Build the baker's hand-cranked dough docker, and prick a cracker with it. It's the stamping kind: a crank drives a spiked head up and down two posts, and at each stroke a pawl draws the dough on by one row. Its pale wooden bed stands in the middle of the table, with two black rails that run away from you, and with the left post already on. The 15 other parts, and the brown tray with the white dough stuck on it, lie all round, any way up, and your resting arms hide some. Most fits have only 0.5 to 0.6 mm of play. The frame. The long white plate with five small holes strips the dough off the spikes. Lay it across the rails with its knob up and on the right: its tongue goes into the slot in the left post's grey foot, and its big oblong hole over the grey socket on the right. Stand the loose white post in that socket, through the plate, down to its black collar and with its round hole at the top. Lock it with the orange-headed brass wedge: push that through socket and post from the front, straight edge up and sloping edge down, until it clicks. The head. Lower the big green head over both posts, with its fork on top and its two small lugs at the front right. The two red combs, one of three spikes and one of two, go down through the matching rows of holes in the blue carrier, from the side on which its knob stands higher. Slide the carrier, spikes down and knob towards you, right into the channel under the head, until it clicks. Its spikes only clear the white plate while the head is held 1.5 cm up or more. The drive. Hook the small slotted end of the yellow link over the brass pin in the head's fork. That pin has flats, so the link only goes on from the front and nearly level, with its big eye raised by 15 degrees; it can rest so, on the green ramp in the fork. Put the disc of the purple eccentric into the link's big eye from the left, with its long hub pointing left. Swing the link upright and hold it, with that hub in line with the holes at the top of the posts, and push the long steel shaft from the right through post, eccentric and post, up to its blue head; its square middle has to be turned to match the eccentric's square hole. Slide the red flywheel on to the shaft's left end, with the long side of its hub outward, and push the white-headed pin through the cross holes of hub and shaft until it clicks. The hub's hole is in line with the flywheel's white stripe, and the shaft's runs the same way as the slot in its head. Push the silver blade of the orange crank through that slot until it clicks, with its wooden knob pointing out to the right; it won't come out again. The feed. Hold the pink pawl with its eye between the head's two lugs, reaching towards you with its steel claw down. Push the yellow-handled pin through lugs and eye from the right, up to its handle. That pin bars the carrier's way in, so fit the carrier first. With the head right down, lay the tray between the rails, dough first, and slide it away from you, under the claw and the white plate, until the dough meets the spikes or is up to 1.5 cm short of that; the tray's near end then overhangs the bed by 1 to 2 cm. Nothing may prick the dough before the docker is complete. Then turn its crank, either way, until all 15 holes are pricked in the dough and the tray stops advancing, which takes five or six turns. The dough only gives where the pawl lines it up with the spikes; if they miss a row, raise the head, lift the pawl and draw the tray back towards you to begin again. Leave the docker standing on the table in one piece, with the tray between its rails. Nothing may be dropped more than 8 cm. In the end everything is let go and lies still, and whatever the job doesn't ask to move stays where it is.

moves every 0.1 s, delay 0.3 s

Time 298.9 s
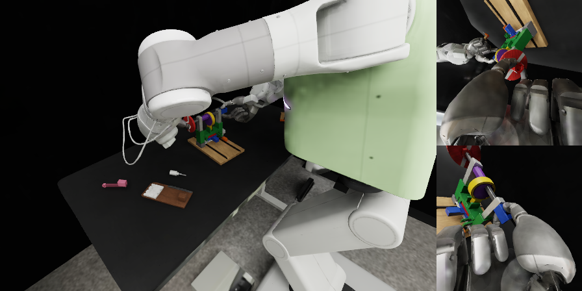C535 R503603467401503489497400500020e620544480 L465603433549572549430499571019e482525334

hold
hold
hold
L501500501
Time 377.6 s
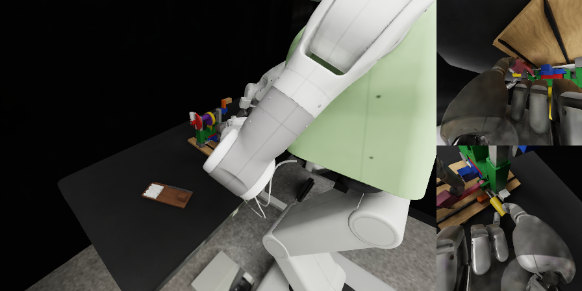C535 R515629468412547491456429555015e607536483 L513628442504593537432475569025e509565327

R499500499
R498500498
R497500498
R497500498
R498500498
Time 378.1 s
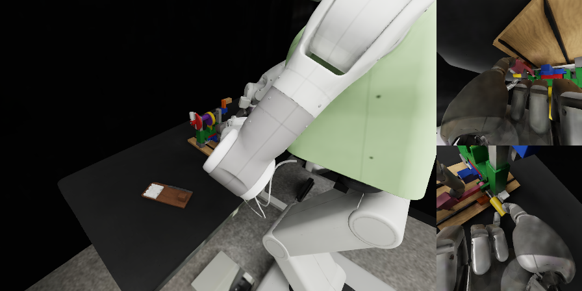C535 R515629468412547491456429555015e607536483 L513628442504593537432475569025e509565327

R498500498
R498500498e493495501
R497500497e492494501
R496499498
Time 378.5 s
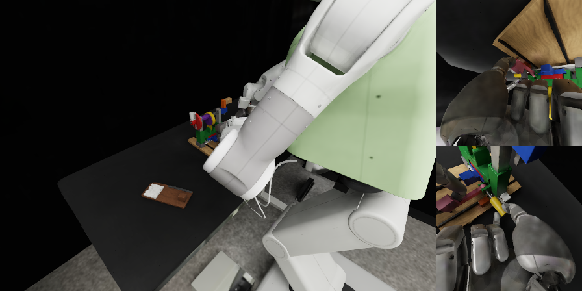C535 R514629467412547491456429555015e606536482 L513628442504593537432475569025e509565327

R498500498
hold
hold
hold
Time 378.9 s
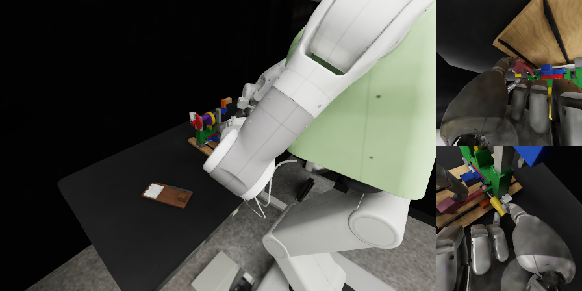C535 R513629466412547491456429555015e604535482 L513628442504593537432475569025e509565327

hold
R498500499
R497500498
R498499498500500501490
R498499498
R497499497
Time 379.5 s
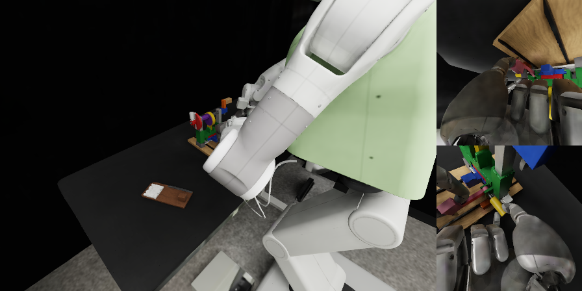C535 R512629466412547491456429555015e603535482 L513628442504593537432476569025e509565327

R498499498
R498500498
R497500498e493495500
R497500498e492494500
